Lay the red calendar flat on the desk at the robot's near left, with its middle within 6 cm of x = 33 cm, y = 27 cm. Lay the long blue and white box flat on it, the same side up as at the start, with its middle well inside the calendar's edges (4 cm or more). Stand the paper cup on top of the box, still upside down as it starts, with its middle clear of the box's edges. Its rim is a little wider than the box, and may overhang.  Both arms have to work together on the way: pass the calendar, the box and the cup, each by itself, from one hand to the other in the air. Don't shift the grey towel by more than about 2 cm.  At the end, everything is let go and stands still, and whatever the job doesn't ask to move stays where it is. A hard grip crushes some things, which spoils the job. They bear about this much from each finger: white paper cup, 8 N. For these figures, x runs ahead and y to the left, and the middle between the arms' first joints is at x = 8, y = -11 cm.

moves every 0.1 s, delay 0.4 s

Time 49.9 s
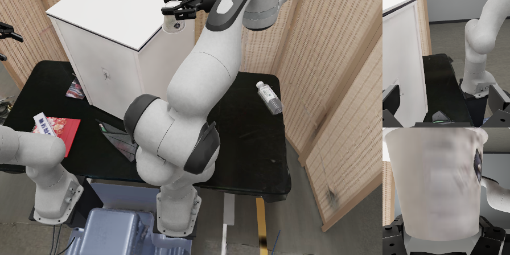C556 R477628442403521507493500400051e490636335 L359665439592531475474501404085e348636353

R449500507 L559469513498495490500
R448499506 L559470513498495490500
R451500507 L557472513498495490500
R453500507 L556473511498495491500
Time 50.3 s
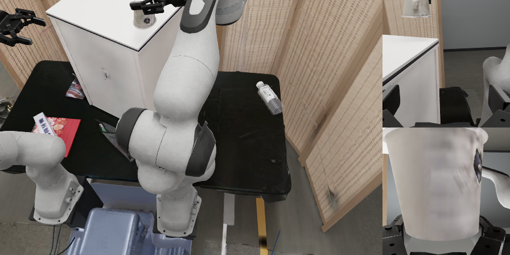C556 R455627445402521505495500400051e487637331 L383652443597515481481501402085e350638344

R463500505 L551480508499496493500
R472499503 L547486505499497495500
R487499502 L538494502499498497500
R494500501 L534497500
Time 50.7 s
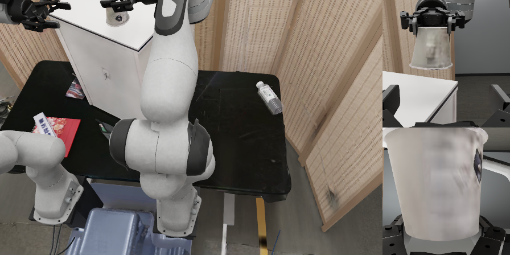C556 R434627448402521505495500400051e485638329 L407639448599501487487500401085e352640338

L528499499
L525499499
L521500500
L519500500
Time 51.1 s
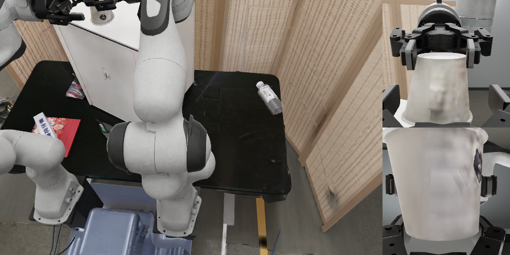C556 R424626449402521505495500400051e484638329 L425635449599495490490500401085e353641336

L515500500
L512500501
L507500502501499500482
L504499502501500500482
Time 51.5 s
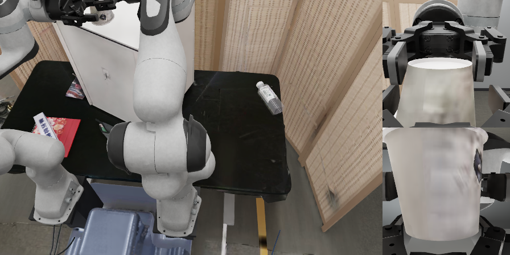C556 R424626449402521505495500400051e484638329 L435635448599495490490499401085e354641336

L502499502500500500485
L501499502500500500494
L500500502
L500500502
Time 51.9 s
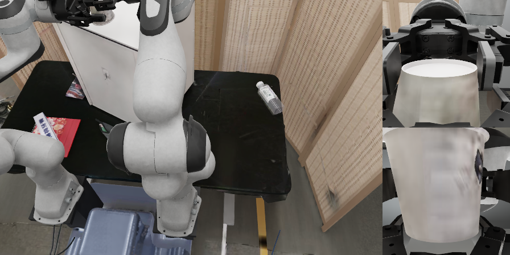C556 R424626449402520505494500400051e483638328 L439635448599495490490500400073e354641336

L500500502
hold
hold
hold
